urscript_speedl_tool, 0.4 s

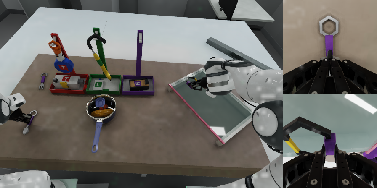R 381 771 634, -40 76 51, -84 -7 -54, 19. L -615 827 356, 0 100 7, 100 0 0, 0. Camera 851, 4 82 57, 100 -5 0

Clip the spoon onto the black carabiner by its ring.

speedl(in_tool([0.000, 0.000, 0.000, 0.00, -0.01, 0.00]), a=5) # right
rq_move(255) # right
speedl(in_tool([0.001, 0.000, 0.000, 0.00, 0.00, 0.00]), a=5) # left
rq_move(255) # left
